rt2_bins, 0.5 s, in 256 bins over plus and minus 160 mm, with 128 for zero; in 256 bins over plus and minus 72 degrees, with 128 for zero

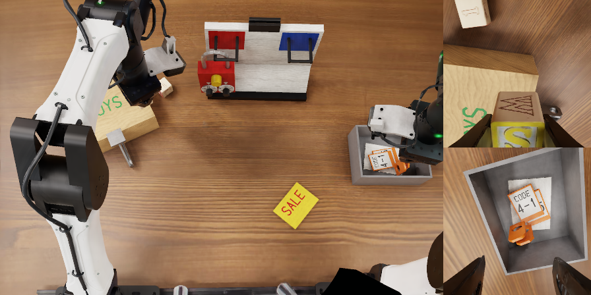R 276 -327 143, 0 0 -100, 96 -28 0, 49. L 398 187 134, -2 1 -100, -84 -55 1, 30. Camera 12 24 910, 33 0 -94, -2 -100 -1

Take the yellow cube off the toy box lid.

0 128 128 128 128 128 128 115 111 95 102 128 129 104 204
